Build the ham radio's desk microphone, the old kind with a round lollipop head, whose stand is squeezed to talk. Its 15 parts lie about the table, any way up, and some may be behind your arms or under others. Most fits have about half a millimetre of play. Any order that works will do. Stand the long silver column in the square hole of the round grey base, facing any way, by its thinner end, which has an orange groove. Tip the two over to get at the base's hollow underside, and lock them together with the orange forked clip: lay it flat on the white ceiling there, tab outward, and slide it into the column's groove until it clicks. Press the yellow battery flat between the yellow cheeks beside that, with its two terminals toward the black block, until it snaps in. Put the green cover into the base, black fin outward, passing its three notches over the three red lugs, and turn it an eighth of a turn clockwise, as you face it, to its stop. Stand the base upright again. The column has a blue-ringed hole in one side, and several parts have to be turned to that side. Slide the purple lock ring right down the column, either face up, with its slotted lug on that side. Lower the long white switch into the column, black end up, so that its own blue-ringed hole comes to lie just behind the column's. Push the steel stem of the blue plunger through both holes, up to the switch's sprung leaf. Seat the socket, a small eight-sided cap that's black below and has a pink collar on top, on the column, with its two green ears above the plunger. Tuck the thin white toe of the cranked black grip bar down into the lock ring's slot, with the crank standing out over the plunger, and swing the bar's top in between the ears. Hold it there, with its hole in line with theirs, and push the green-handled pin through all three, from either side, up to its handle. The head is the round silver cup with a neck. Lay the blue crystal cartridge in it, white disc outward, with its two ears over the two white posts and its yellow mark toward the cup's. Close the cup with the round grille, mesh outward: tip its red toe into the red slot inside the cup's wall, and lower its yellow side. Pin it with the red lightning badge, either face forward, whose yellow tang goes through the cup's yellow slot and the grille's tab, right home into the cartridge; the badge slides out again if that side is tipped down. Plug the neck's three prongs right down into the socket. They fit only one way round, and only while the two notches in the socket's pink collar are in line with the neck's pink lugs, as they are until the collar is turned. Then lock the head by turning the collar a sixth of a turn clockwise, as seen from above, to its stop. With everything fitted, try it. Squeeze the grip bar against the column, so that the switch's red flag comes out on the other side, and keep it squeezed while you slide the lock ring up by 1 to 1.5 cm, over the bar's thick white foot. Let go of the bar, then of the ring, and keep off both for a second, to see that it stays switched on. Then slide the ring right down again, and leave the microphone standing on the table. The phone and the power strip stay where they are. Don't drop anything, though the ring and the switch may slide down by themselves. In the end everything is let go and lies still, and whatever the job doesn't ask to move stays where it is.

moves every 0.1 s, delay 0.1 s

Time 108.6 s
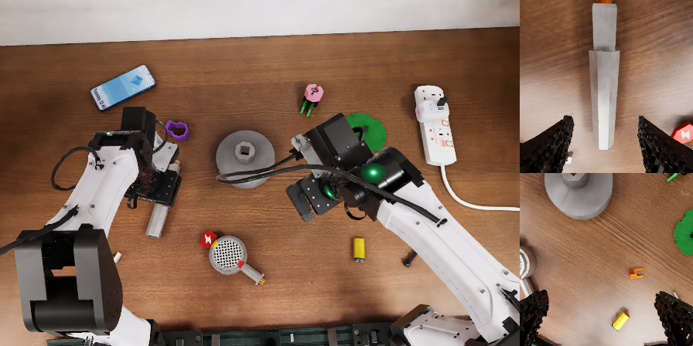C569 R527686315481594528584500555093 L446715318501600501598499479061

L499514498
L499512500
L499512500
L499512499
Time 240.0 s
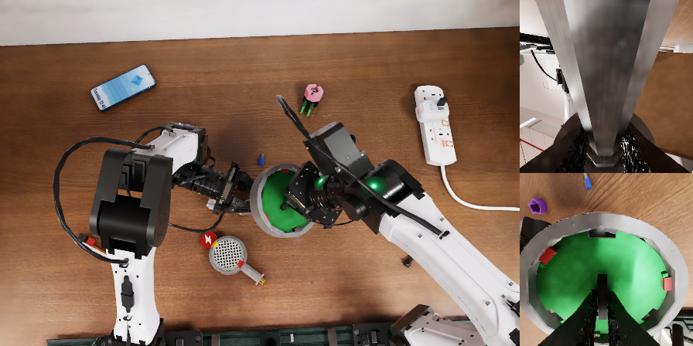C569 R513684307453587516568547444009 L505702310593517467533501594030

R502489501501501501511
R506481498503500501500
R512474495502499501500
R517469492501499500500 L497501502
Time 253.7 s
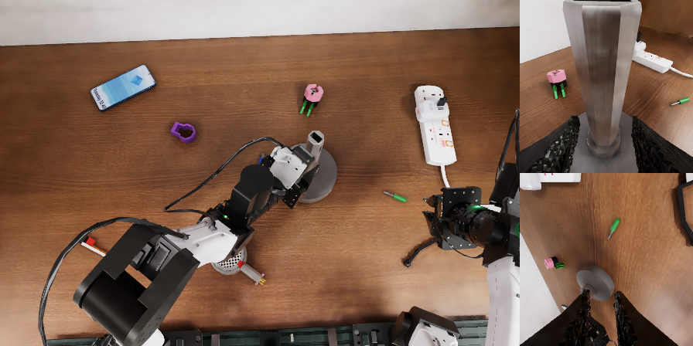C569 R577686305481586547501548412021 L525697333567531567571499429050

L487513488495500504500
L487514487495500505500
L487514488495500505500
L489514491495500504500
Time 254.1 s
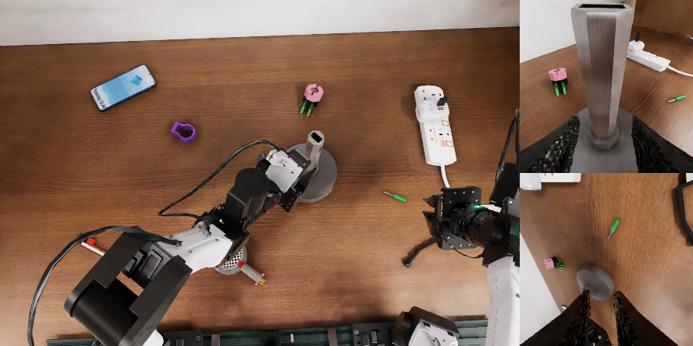C569 R577686305481586547501548412021 L523697331568531567570499429050

L491514493495499504500
L492516494495499505500
L493516494495500505500
L493515494495499504500
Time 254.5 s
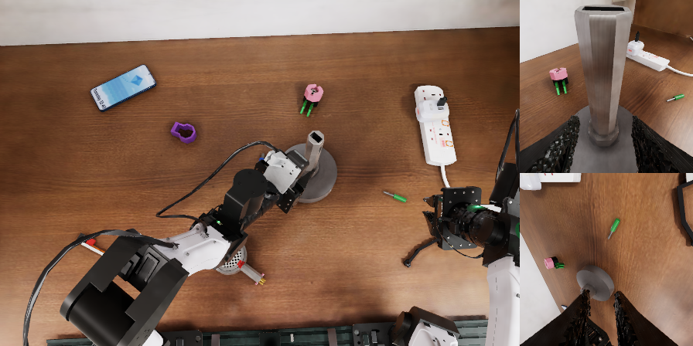C569 R577686305481586547501548412021 L523697331568532567570499429050

L493514494496499504500
L494511495497500503500
L496507498498500502500
L497503500
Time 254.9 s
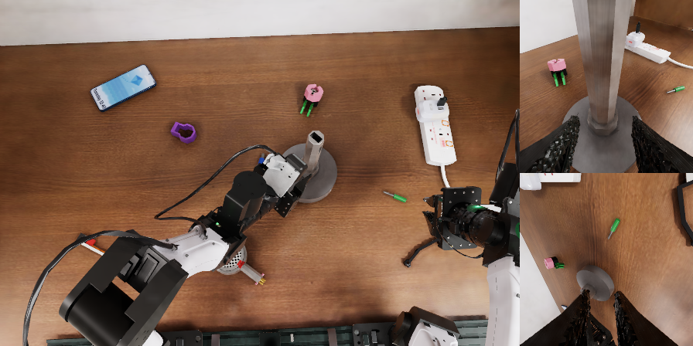C569 R577686305481586547501548412021 L522700329567536565570498429050

hold
hold
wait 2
L486503497498498502500
L471505494497497503500
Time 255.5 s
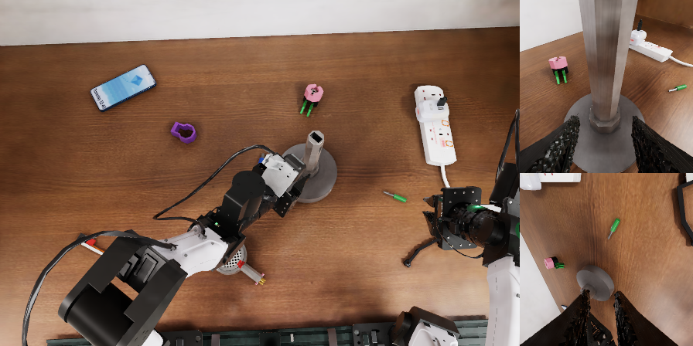C569 R577686305481586547501548412021 L520700329566537566571498430050

L461504493497495503500
L474501496498497502500
L475503496498498502531
L470505496497498503531
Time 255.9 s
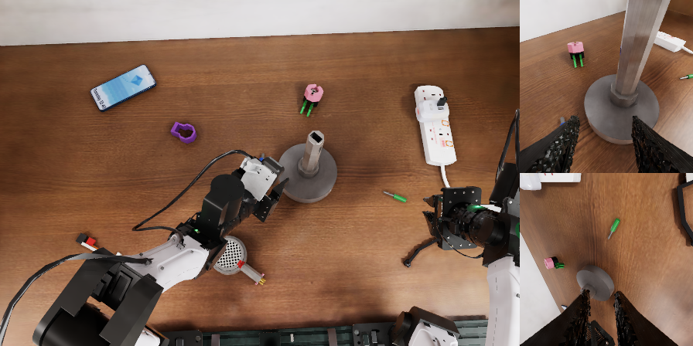C569 R577686305481586547501548412021 L509702327561542568575498434059

L461507495495497504515
L475503497498499502500
L476502500499499502507
L471506501497498503507
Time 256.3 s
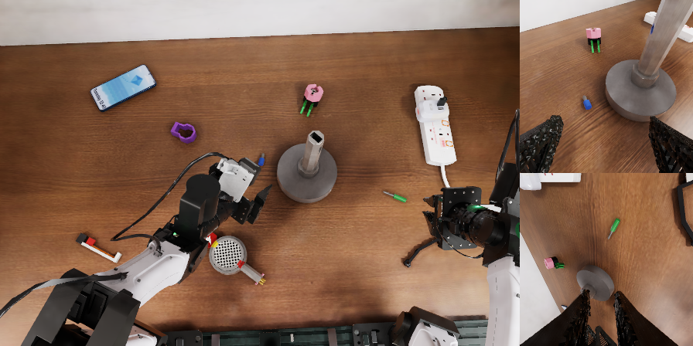C569 R577686305481586547501548412021 L497703326556547569579497438083

L462507502495497504500
L476503502498499503500
L479501508499500502500
L476503514497499503500
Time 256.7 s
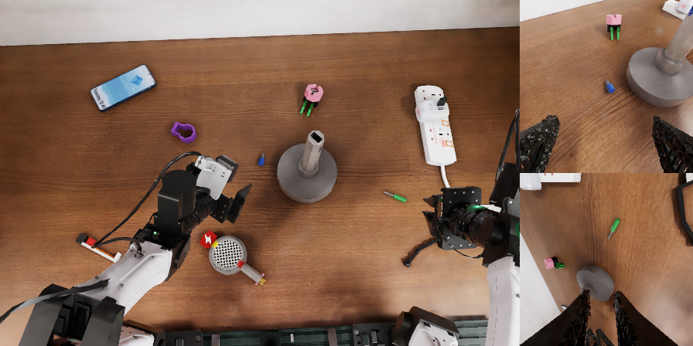C569 R577686305481586547501548412021 L486705327550552569582497443087

L469502521497497504500
L480495523
L480496527500500503500
L477504527496499503500
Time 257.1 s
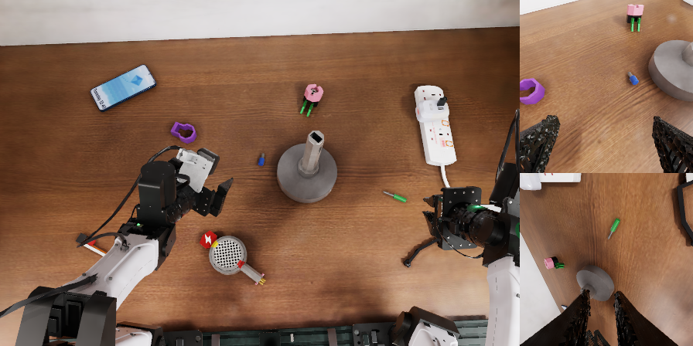C569 R577686305481586547501548412021 L474707331544558569585497448087

L471505531496497504500
L481502525498499503500
L482502527499499503500
L480504532497499503500
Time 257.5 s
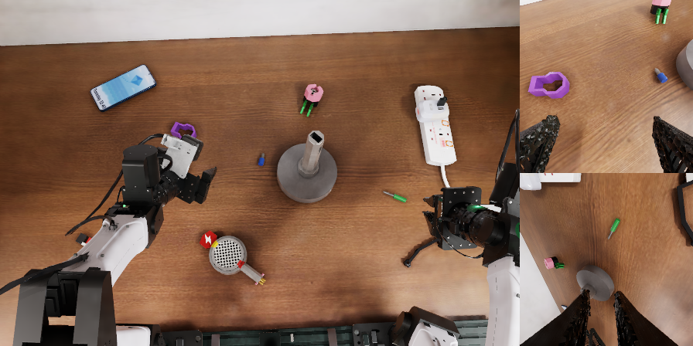C569 R577686305481586547501548412021 L466708338539563568588497452087

L474506538496497503500
L482504530498498503500
L485503529499499503500
L486505528498499503500
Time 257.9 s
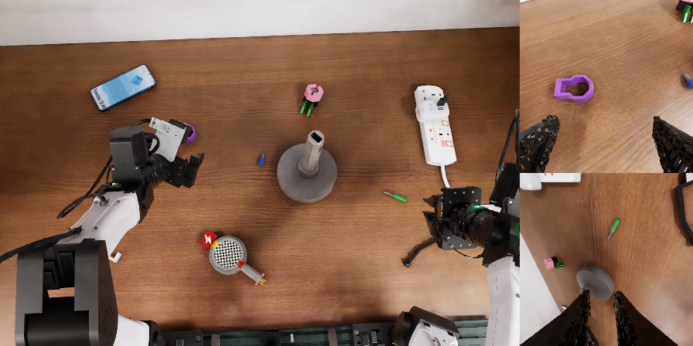C569 R577686305481586547501548412021 L459710345535566566590498455087

L483506531498498503500
L485506528498498503500
L487506524498498503500
L490505520499498502500
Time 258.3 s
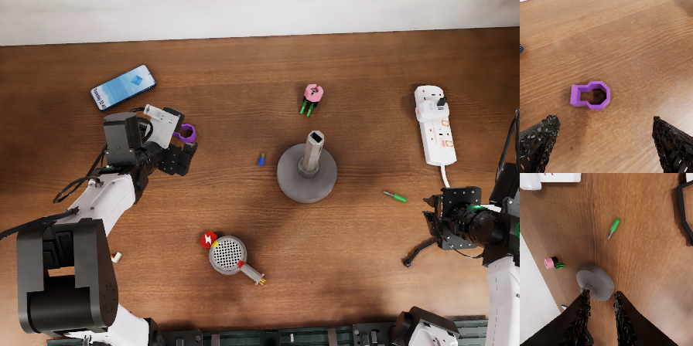C569 R577686305481586547501548412021 L454710351532569565590498457087

L494508517
L497510515
L498512515
L499511516
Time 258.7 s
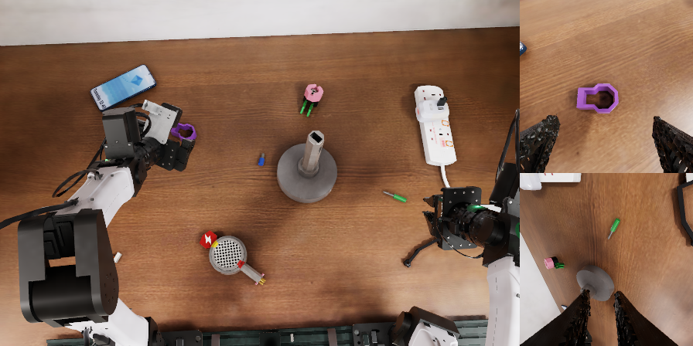C569 R577686305481586547501548412021 L453712354532570564591497458087

L500509517
L501510517500499502500
L501507515
L499505513
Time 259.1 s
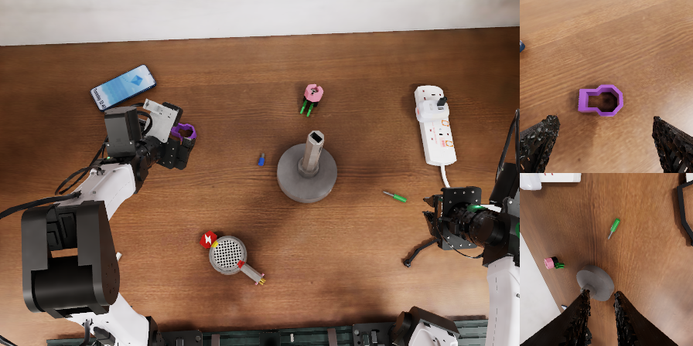C569 R577686305481586547501548412021 L452714355531571564591498459087

L500504512
L501504512
L501504512
L501504511
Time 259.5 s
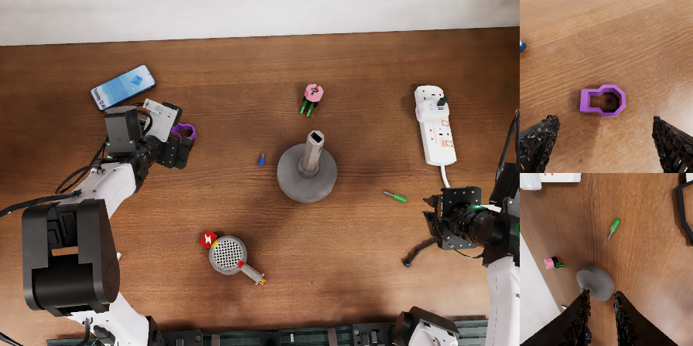C569 R577686305481586547501548412021 L452715356530571564591498459087

L502503507
L502502504
L502500503
L501500502
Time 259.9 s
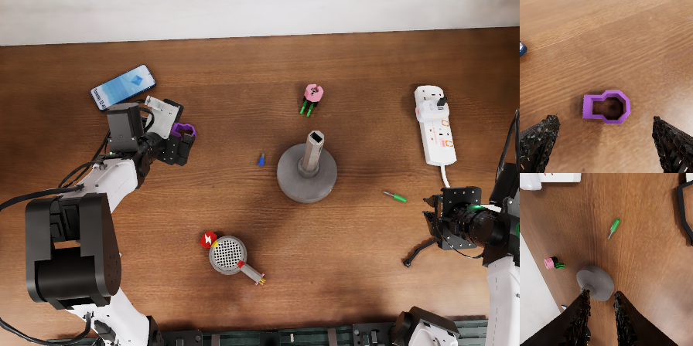C569 R577686305481586547501548412021 L452716358529571564591500459087

hold
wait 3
L503506505
L506511511
L507517512500499500500
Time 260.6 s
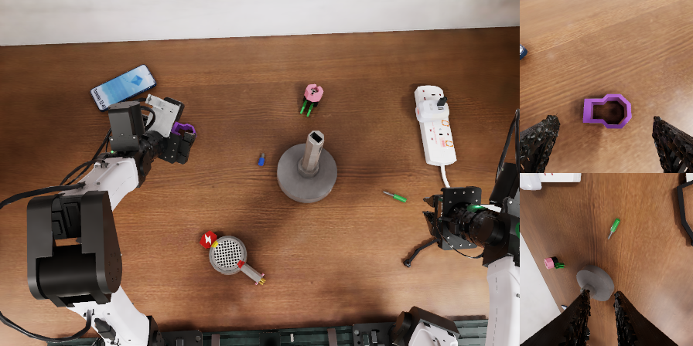C569 R577686305481586547501548412021 L453716360529570565591500459087

L505517509
L503513505
L500510501
L499509499499499500500
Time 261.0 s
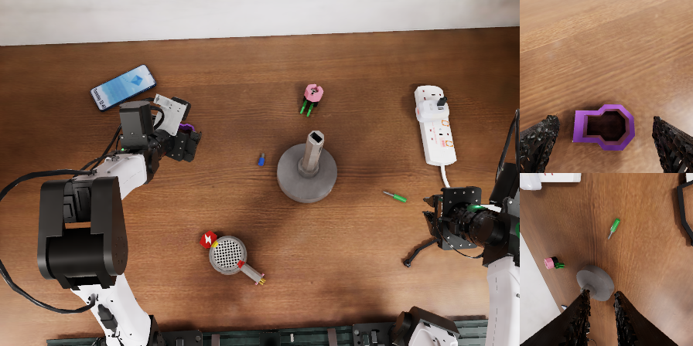C569 R577686305481586547501548412021 L455721363529570565591500460087

L499510497
L500512495
L500512494
L500512495
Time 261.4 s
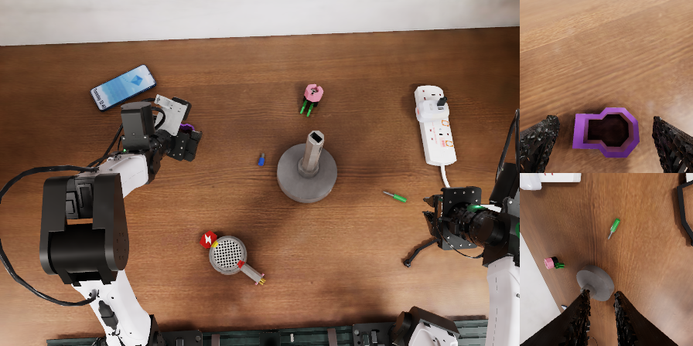C569 R577686305481586547501548412021 L455723364529569566592500460087

L500512496
L500511495
L500507496
L500503497
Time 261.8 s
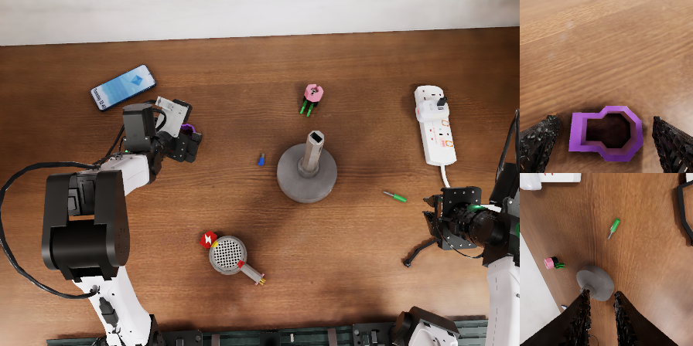C569 R577686305481586547501548412021 L455725364529570565592500460087

L500503497
L500503497
L500503497
L500503497
L500503497
L500503497
L500503497
L500502497
L500502498
L500502498
L500502498
L500502498
L500502498
L500502498
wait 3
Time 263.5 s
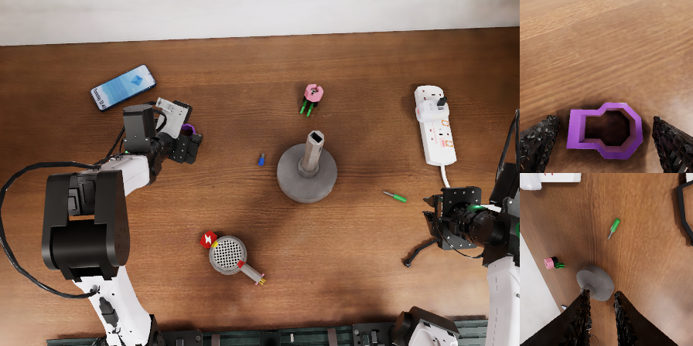C569 R577686305481586547501548412021 L455726363529571565592499460087

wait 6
L500500500501500500460
L500500500501500500460
L500499501501500500476
L500499501500500500488
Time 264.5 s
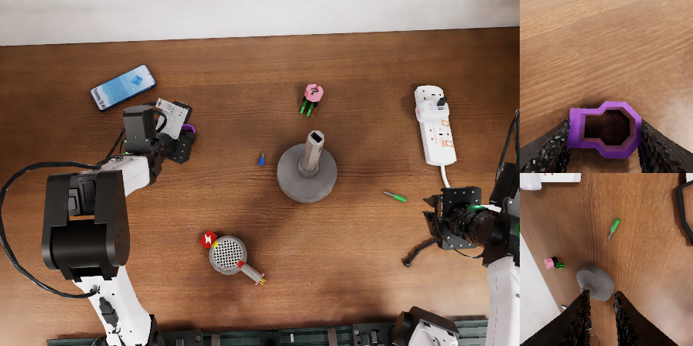C569 R577686305481586547501548412021 L455726363529570565592499460055

L500499501500500500488
L500499501500500500488
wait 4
R496499502504496498500 L501484503502500500490
R493498505508492497500 L502469505503500500490
R491497505510489496500 L503458507504500500490
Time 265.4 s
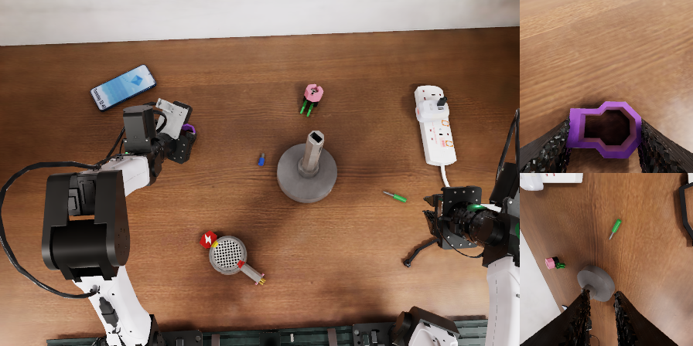C569 R577686306482586549502550413021 L455726363529571564592499460055

R488497504510487496500 L510446507506501500490
R486497504510485496500 L515435510510502500490
R485497504511485496500 L520428510511503500490
R488498502508488497500 L515438511511502500490
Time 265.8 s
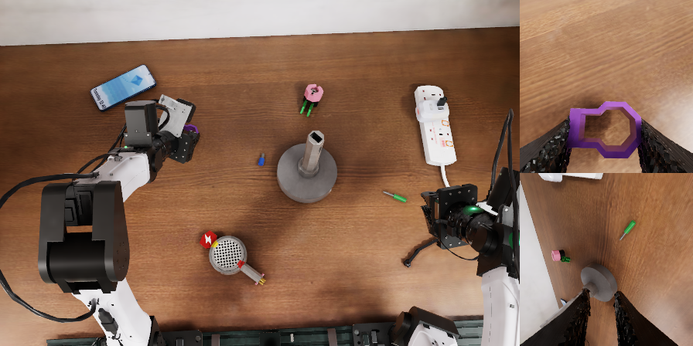C569 R576685308481581556513558420021 L458719360530574561591497458055

R487498502509487497500 L517444506509502499490
R486498504510486496500 L521448500507502499490
R485497504511485496500 L526447498507503499490
R485497504511484496500 L529441500508503499490
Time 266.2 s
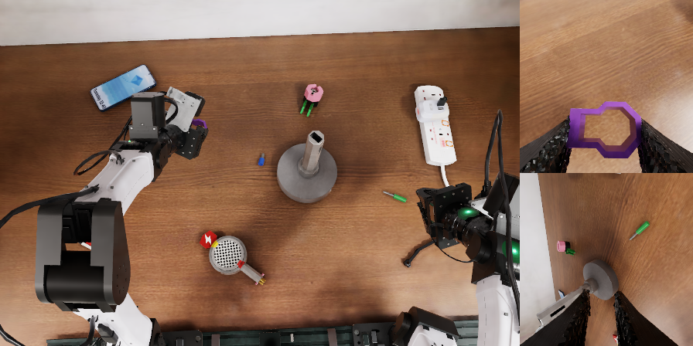C569 R574685310478576561524565428021 L465710358532574560589497455055

R485498504511484496500 L529440499508503499490
R485498504511484496500 L528442499508503499490
R485498504511484496500 L529443498508503499490
R484497504511483495500 L530443497508503499490
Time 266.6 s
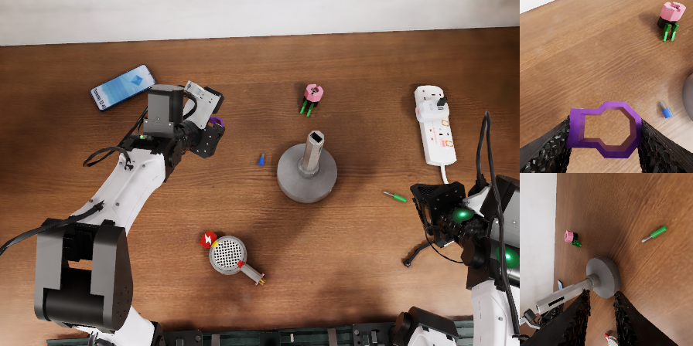C569 R572684312474570566535571439021 L476700354536574557586497449055

R484497504511484496500 L529444496508502498490
R484497504512484496500 L530444496508502498490
R484498503512483496500 L530444495508503498490
R483498502511483496500 L531446495508503498490
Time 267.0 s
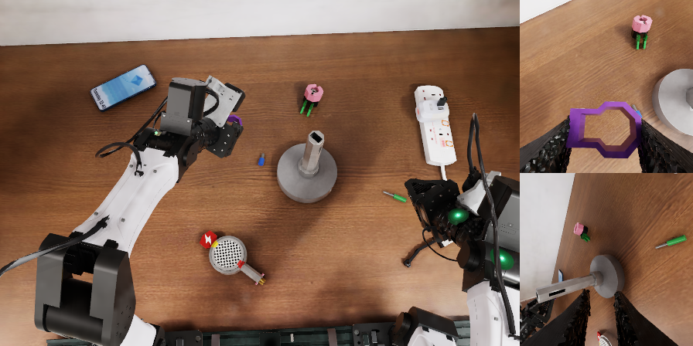C569 R569684314468564570546575453021 L486692351538575554583497445056

R483499503511483496540 L533449494507503498490
R484501505511483496540 L535452494506503498490
R484503504509484496540 L532456495506503497490
R484502503509484496528 L531456495506502497490
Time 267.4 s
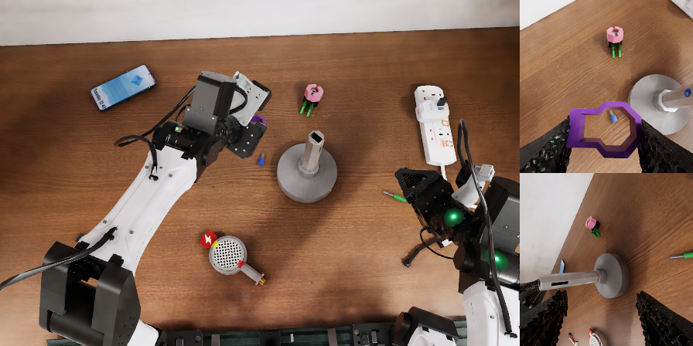C569 R567683316462557573555577469066 L498684347541575551579498439056

R484500502510483496517 L531458493505502497490
R484499502511483496500 L532458493506503497490
R483498502512483496500 L534460493506503497490
R483498502513482496500 L534465492504503498490
